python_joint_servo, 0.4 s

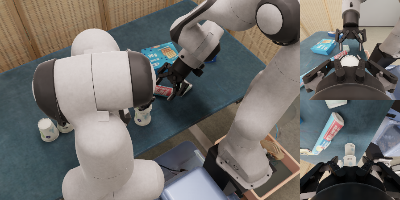R joints 30 -9 -27 -162 63 135 -7, 328 -111 129, -3 68 -73, -100 -4 0, 85. L joints -23 -2 1 -158 -99 128 108, 327 -41 153, 4 -86 -51, -100 -5 0, 42. Camera -281 316 1103, 50 -30 -81, -50 -86 1
right.servo_j([0.522, -0.149, -0.465, -2.829, 1.099, 2.356, -0.130])
right.gripper.move(0.085)
left.servo_j([-0.409, -0.034, 0.025, -2.764, -1.732, 2.226, 1.882])
left.gripper.move(0.042)

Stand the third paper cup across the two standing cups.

left.servo_j([-0.410, -0.124, 0.022, -2.785, -1.658, 2.251, 1.785])
